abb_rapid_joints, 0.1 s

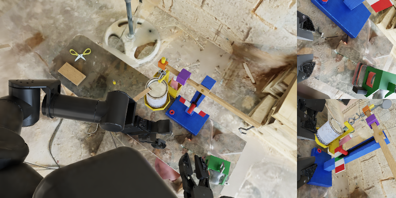R joints 16 -58 53 -121 -50 -21 -17, 289 -78 240, 75 56 -34, 40 -80 -45, 35. L joints 156 133 117 -117 45 50 7, 309 51 116, 28 -46 -85, -84 -55 2, 28. Camera 148 18 995, 29 21 -93, 58 -81 0
T_ROB_R: MoveAbsJ [15.5,-57.5,52.7,-120.7,-49.9,-21.0,-17.0], vmax, fine, tool0;
T_ROB_R: g_MoveTo 34.6;
T_ROB_L: MoveAbsJ [156.4,133.5,117.1,-116.6,44.6,50.1,7.4], vmax, fine, tool0;
T_ROB_L: g_MoveTo 27.8;

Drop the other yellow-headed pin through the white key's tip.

T_ROB_R: MoveAbsJ [15.2,-55.5,52.9,-116.4,-52.2,-24.7,-9.0], vmax, fine, tool0;
T_ROB_R: g_MoveTo 35.7;
T_ROB_L: MoveAbsJ [158.5,129.0,119.3,-116.5,46.0,46.8,7.5], vmax, fine, tool0;
T_ROB_L: g_MoveTo 28.1;
